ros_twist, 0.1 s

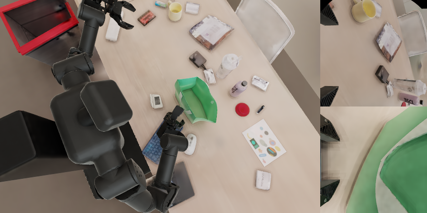R 362 -53 14, 46 25 -85, 49 -87 0, 72. L 381 549 218, 72 -39 -58, -50 -87 -3, 108. Camera 160 -222 1215, 11 23 -97, 90 -44 0

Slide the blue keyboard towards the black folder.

right_twist: {linear: {x: -0.088, y: -0.092, z: -0.001}, angular: {x: -0.16, y: 0.32, z: -0.32}}
right_gripper: {position: 0.072}
left_twist: {linear: {x: 0.000, y: 0.000, z: 0.000}, angular: {x: 0.00, y: 0.00, z: 0.00}}
left_gripper: {position: 0.108}
